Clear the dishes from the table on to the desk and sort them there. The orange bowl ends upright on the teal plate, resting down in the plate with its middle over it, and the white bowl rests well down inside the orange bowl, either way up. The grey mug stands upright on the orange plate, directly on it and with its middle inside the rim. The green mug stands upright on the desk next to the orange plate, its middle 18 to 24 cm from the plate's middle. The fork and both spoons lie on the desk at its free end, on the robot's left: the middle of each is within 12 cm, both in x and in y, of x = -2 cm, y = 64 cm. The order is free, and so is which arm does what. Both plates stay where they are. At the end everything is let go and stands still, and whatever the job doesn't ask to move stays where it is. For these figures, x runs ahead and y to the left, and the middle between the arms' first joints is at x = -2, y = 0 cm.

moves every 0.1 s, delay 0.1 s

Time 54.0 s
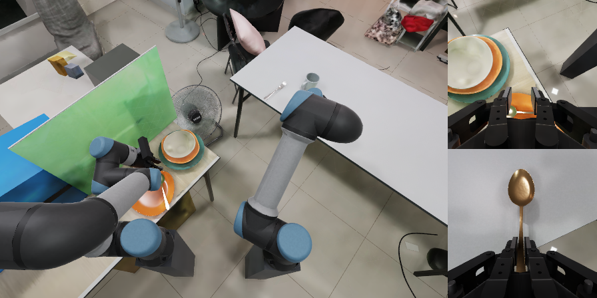C560 R626789458535593513544496410009 L429748373546587518536500407028

R369482514492449505491
R397485510494460504491
R389484505494456504491
R379482498494452505491
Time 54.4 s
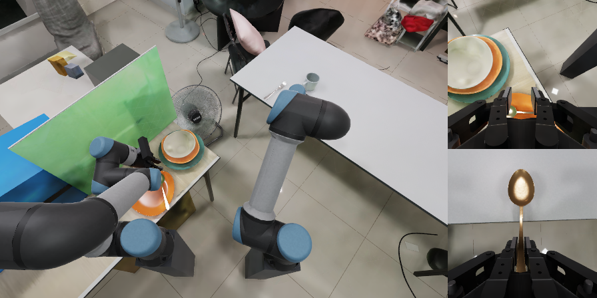C560 R598786462524595518574493433009 L429748373546587518536500407028

R361480491494445505491
R387483491495456504491
R378481483496451504491
R370480474496447504491
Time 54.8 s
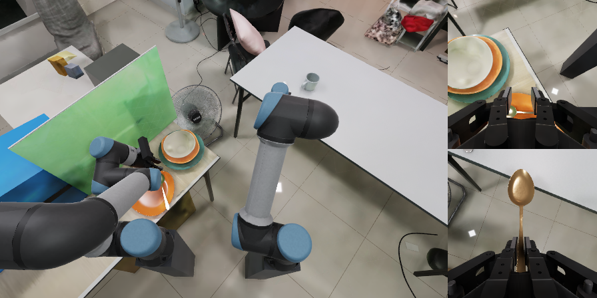C560 R569783462513597520595494468009 L429748373546587518536500407028

R396483477497458504491
R383481468497452504491
R375479457498447505491
R399482464499457504491
